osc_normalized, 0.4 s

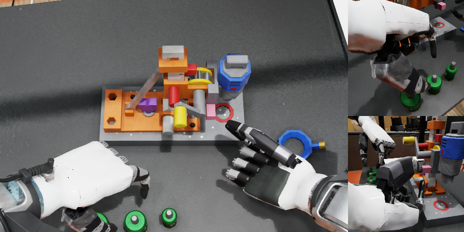R 346 -79 109, 74 66 12, 21 -6 -98, 20, tips 10 87 182, 0 123 182, -11 82 116, -28 85 117, -46 87 119. L 248 78 89, -25 -31 -92, -64 76 -8, 51, tips 6 -67 187, -4 -137 182, -16 -83 118, -33 -83 117, -51 -87 118. Camera 94 36 769, 39 -5 -92, -14 -99 0

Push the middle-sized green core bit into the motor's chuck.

[0.000, 0.000, 0.000, 0.000, 0.000, 0.000, 0.43, 0.000, 0.000, 0.000, 0.000, 0.000, 0.000, 0.000, 0.000, 0.000, 0.000, 0.000, 0.000, 0.000, 0.000, 0.000, -0.007, -0.004, -0.062, 0.123, -0.037, -0.073, 0.02, 0.000, 0.000, 0.000, 0.000, 0.000, 0.000, 0.000, 0.000, 0.000, 0.000, 0.000, 0.000, 0.000, 0.000, 0.000]
